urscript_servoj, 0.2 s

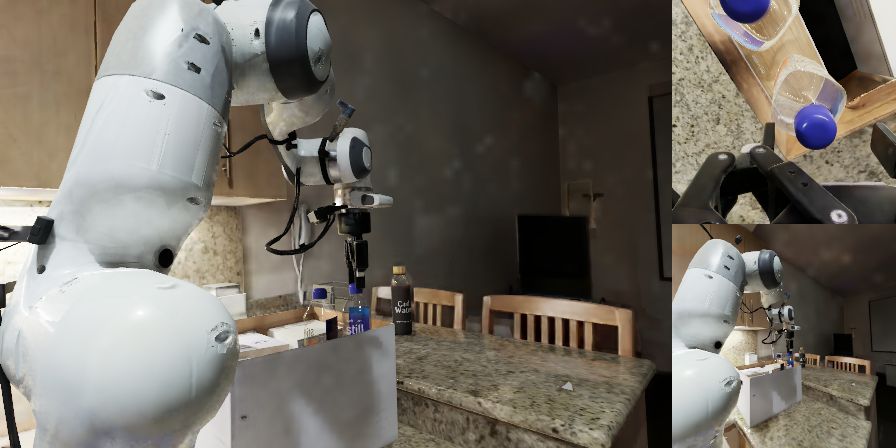R joints 4 15 22 -95 -5 110 65, 581 261 346, 0 0 -100, 60 80 0, 72. Camera -91 -343 460, 71 70 3, 70 -71 -4
servoj([0.0764, 0.2626, 0.3851, -1.6663, -0.0957, 1.9170, 1.1415])
rq_move(45)

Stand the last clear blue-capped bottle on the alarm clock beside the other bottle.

servoj([0.0806, 0.2327, 0.3894, -1.4850, -0.0810, 1.7063, 1.1314])
rq_move(0)
